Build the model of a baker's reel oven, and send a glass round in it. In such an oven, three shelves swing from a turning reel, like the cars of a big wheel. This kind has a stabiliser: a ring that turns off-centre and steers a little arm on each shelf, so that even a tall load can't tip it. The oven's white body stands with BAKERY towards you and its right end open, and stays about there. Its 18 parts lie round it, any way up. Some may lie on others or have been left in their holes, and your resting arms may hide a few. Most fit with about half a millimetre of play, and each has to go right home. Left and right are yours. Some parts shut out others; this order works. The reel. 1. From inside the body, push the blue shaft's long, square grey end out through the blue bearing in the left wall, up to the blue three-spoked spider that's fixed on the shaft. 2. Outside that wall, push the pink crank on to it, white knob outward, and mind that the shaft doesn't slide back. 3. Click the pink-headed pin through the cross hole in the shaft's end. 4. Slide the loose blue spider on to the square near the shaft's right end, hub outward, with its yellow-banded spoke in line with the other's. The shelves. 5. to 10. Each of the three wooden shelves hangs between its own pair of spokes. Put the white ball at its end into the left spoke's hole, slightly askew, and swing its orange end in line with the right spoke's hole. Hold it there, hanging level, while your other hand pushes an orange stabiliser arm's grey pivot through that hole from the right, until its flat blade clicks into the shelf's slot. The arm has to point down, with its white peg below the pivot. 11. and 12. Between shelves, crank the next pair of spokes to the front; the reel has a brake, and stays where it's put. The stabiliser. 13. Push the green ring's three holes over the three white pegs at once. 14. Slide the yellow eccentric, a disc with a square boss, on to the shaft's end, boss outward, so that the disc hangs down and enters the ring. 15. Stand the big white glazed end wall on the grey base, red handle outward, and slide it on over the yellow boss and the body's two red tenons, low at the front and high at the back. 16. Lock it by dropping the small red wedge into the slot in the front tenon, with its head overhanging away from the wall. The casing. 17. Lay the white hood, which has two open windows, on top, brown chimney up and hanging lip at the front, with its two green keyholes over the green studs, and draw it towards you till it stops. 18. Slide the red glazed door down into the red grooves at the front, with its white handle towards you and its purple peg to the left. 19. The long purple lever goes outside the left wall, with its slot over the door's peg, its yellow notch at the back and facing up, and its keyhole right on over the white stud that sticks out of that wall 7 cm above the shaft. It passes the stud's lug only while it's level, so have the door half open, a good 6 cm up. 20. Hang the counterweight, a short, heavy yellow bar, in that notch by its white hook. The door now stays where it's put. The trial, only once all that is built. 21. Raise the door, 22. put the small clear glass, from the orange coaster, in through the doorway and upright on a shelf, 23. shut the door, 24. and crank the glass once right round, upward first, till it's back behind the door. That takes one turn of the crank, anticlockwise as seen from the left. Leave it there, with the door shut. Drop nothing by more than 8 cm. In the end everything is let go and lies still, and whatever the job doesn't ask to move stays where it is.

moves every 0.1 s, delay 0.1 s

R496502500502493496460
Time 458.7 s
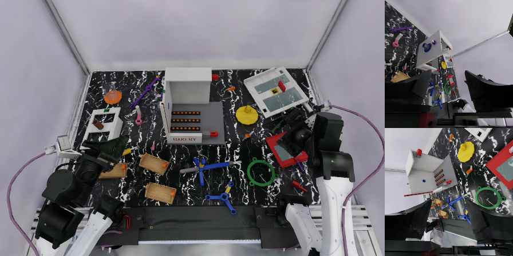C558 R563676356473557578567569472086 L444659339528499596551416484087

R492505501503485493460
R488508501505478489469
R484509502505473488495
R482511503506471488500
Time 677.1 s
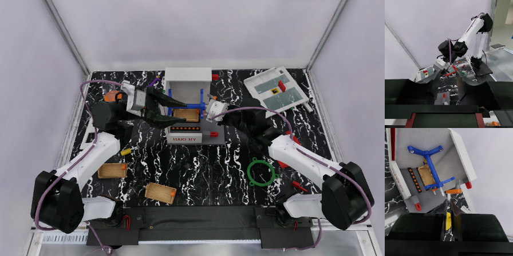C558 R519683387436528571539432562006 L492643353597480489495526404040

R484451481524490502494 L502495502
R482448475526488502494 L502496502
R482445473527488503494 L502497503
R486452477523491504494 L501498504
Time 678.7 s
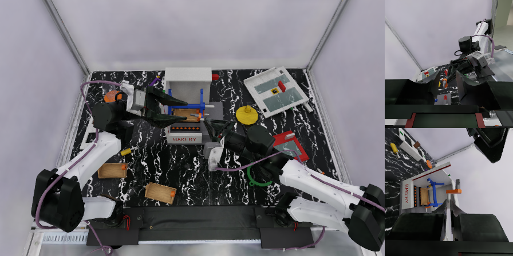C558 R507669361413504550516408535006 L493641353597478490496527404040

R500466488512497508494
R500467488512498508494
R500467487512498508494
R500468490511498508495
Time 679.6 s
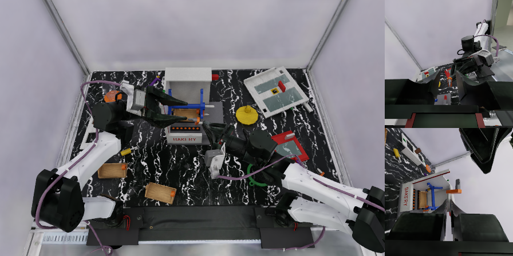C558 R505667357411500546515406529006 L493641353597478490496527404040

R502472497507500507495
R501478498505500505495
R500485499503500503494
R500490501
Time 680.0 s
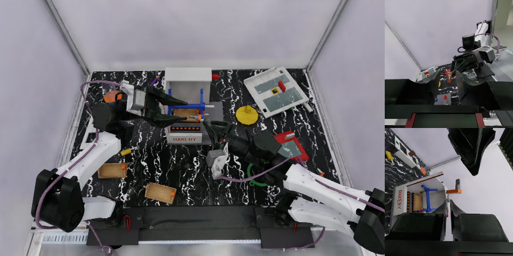C558 R506662356411493545519405525006 L493641353597478490496527404040

R500492501
R500493501
R500495501
R500499501
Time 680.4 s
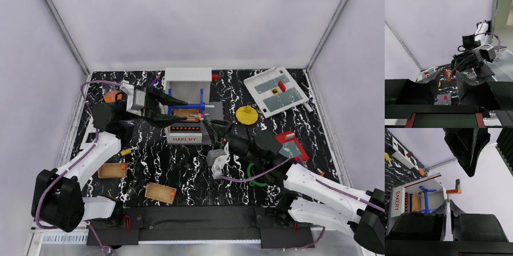C558 R506659356411492545521405523006 L493641353597478490496527404040

R500502501
R500503501
R500502501
R500502501
R500503501
R500502501
R500502501
R500503501
R500503501
R500502501 L509507503502499500500
R500502501 L516512506504499500500
R500502501 L520516508505498499500
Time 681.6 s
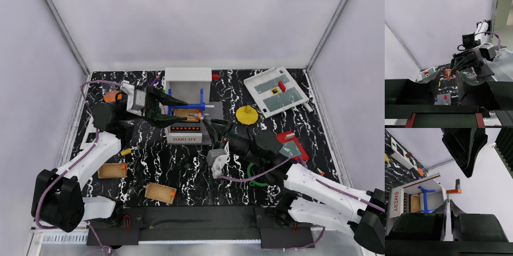C558 R506659356411491545521405523006 L493642353597478489496527404040

R500502501 L516513509504497499500
R500502501 L514512510502496498500
L512510508501496498500
L513511506500497498500
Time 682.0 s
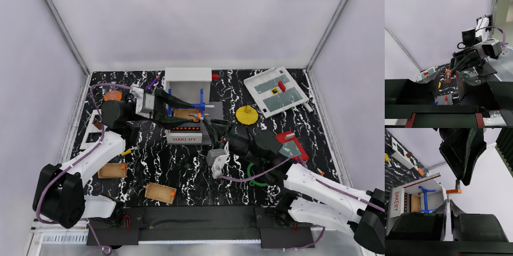C558 R506659356411492545521405523006 L498645354597479488494531405040

L512512506
L510512506498498499500
L507509505
L507509505
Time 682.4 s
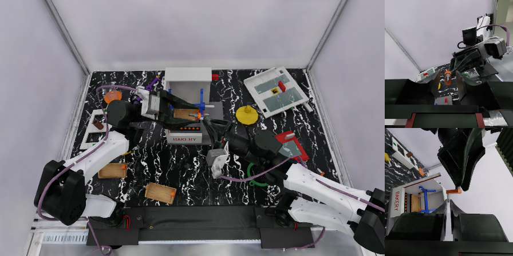C558 R506659356411492545521405523006 L501648354597479487494530405040

L508509503
L509509502
L507509503
L505507504
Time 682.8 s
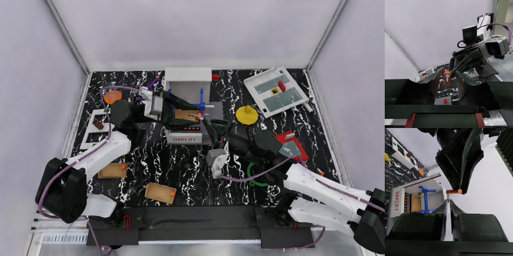C558 R506659356411492545521405523006 L503649354597479487493529405040

L503506505
L502505504
L502505503
L502505503
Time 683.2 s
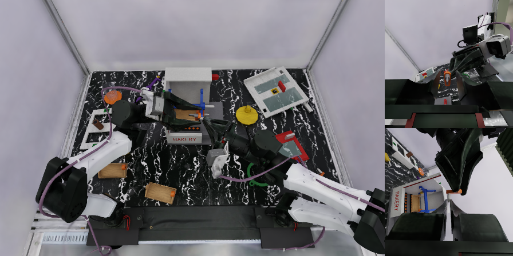C558 R506659356411492545521405523006 L503649355597479487494529405040

L502504503
L502502502
hold
hold
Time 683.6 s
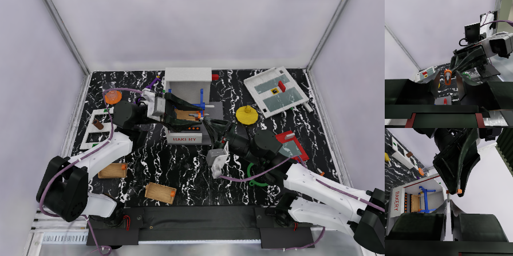C558 R506659356411492545521405523006 L504651356597478490496528404040

L499498499
L499498499
L499498498
L499498499
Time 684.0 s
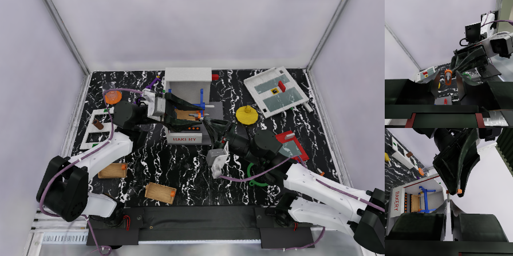C558 R506659356411492545521405523006 L504651356597478490496529404040

hold
hold
L500499499500501501460
L500500499500501501460
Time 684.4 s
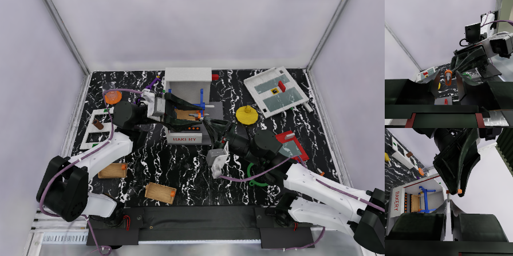C558 R506659356411492545521405523006 L504651356597478490497529404033

L500500499500501501474
L500500499499501501485
L500499499499501501485
L500499499499501500485
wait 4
R500500500500500500514
R500500500500500500509
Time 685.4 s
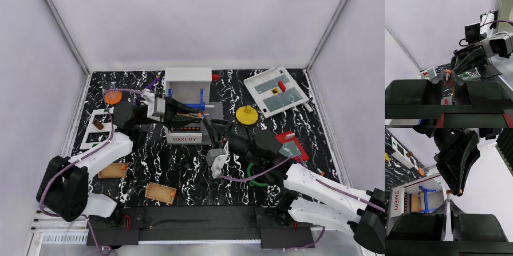C558 R506659356411492545521405523006 L504651356597478490496529404016

R500500500500500500507
hold
L500498502
L500498502
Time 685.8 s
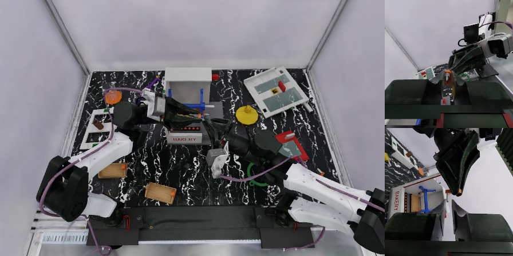C558 R506659356411492545521405523014 L504651355597479488495527404016

L500498502
L500498501
L500498501
L500498501
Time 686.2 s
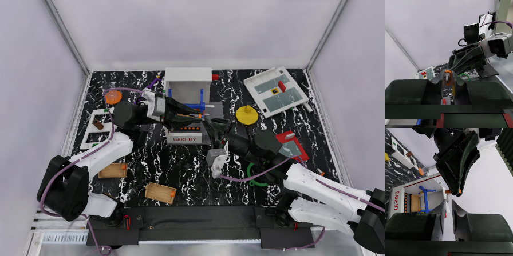C558 R506659356411492545521405523014 L504651355597478488495527404016

L500498501
L500499502
L500499502
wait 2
R504506496499499498500
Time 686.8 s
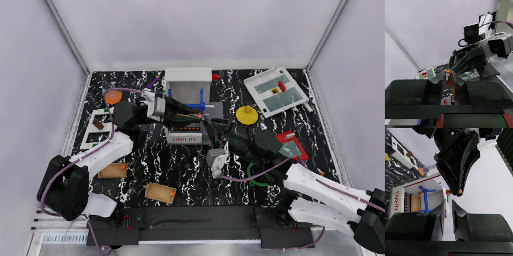C558 R506659356411492545521405523014 L504651355597478488495528404016

R508512493497498496500
R516512489497498497500
R522512486498498497500
R519515489497499497500
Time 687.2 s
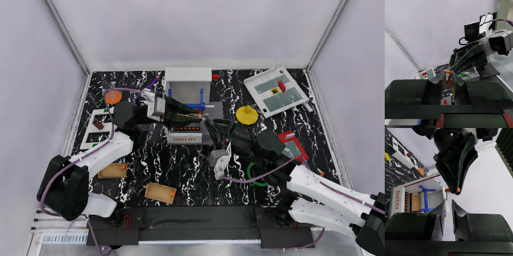C558 R508658354411491545521405523014 L504651355597478488495529404016

R516520491496499496500
R511523493496499496500
R512525495496499496500
R511522495496499497500
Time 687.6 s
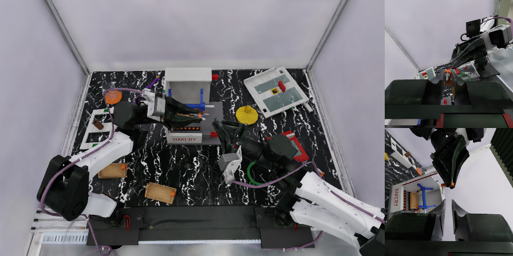C558 R514656351411489545522405521014 L504651355597478488495529404016

R510518495496499497500
R508518496496499497500
R507520496496499497500
R507521497496500497500
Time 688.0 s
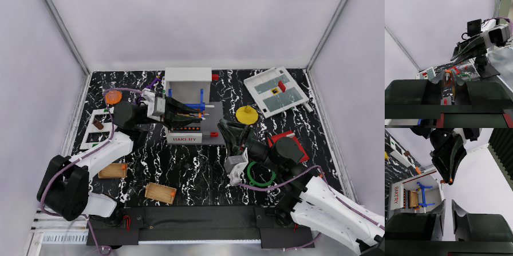C558 R517655350412488545524405520014 L504651355597478489495528404016

R505522498495500497500
R502521499495499496500
R500521500495499496500
R500521501495499496500
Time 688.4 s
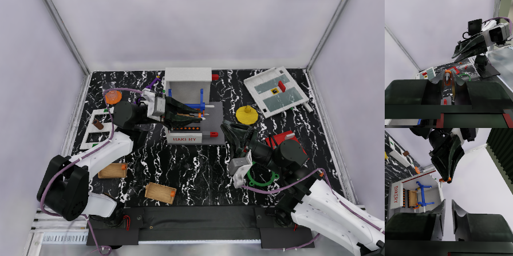C558 R519655349412486545524405519014 L504651355597478489495528404016

R499521501495499496500
R499520501496499497500
R499517501496500497500
R500512500497500498500
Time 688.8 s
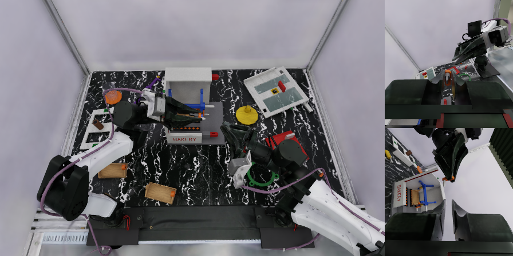C558 R519658349411489545522405522014 L504651355597478489495528404016

R500504500
hold
hold
hold
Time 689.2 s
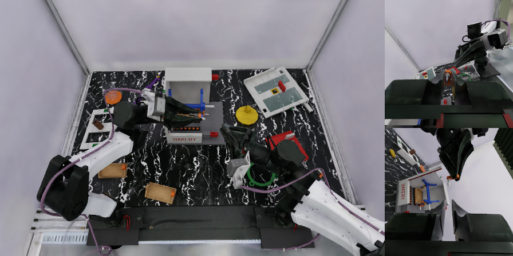C558 R519661349411492545521405524014 L504651355597478489495528404016

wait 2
R498496499495497506540 L501500500500499501490
R496494498489495511540 L502500500
R494492498483493516540 L503500500501498501490
R492490498481492518513 L503500499
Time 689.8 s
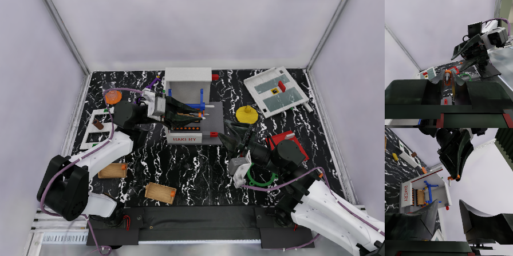C558 R519661349411491544524408530054 L504651356597478489496529404016

R491491499479491519509 L503499497
R492491499478491519500 L502497495
R493491499478491519500 L501497495
R493491499478491519500 L500496495
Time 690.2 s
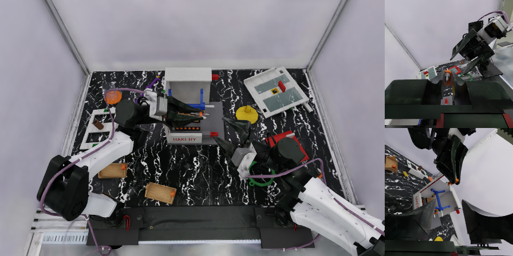C558 R517660349410486540535421551065 L505652357597479491497529404016

R493492499478491518500 L500496494
R493493500477491517500 L500496494
R493493500477490517500 L500496494
R494493499477490516500 L500497496
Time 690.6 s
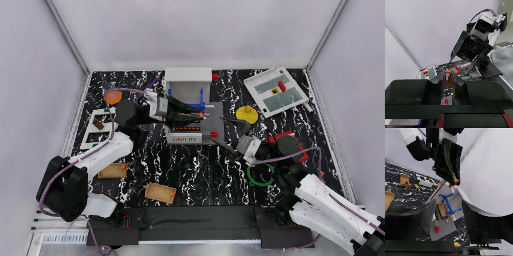C558 R515660349409482538541441570065 L505651356597479491497529404016

R495492498478490516500
R495492497478489516500
R495492496478489516500
R496492497478489515500
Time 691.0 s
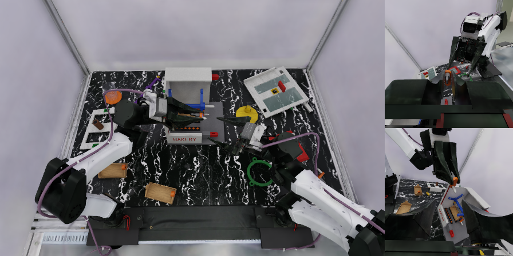C558 R513660350409479535541465584065 L505650355597479490497530405016

R497491496478489514500
R497491496478488514500
R498491496478488514500
R498491495478488514500
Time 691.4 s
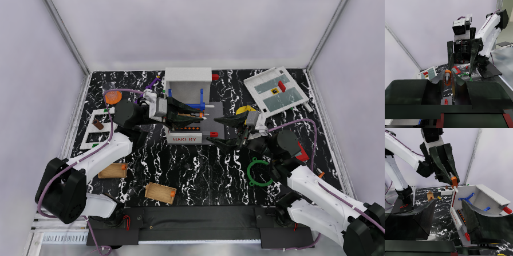C558 R512660350408476532535491593065 L505650355597479490497530405016

R499492495478488513500
R500492495478488512500
R500492496478488512500
R501492496477488512500
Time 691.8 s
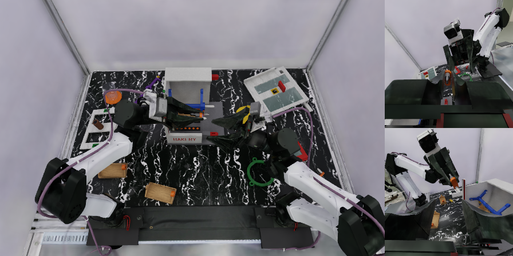C558 R512660349408473529525517595065 L505650355597479490497530405016

R501492496477487511500
R502492496477487511500
R503492496478487510500
R503491496478487510500
